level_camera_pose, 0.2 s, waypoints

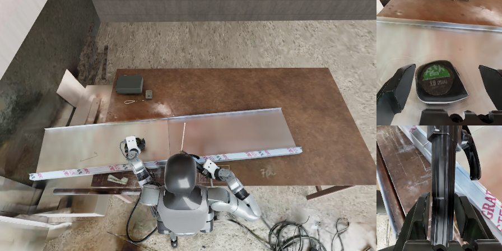R 75 1061 325, -73 56 39, 49 4 87, 27. L -305 1081 502, -12 48 87, 99 -4 15, 82. Camera 1160, 1 87 49, 100 -1 0
R519765331427556539549504587027 L424770375488548587599496515082

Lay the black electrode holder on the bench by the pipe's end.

R522764332427557538543494590000 L425769377485550585598498519082
